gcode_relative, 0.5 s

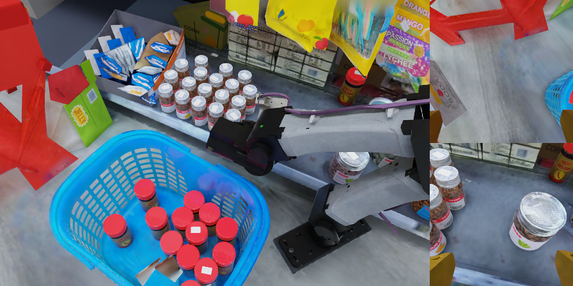R 230 -307 132, 56 -64 -52, -68 -72 15, 76. L 279 349 323, 50 -1 -87, -3 -100 -1, 93. Camera -119 20 735, 51 -26 -82, -45 -89 0

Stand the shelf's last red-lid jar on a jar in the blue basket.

T1 G91 G1 X11.3 Y-57.9 Z-3.5 A-5.1 B-5.2 C-11.6 S77.3
T2 G91 G1 X0.0 Y0.0 Z0.0 A0.0 B0.0 C0.0 S93.0
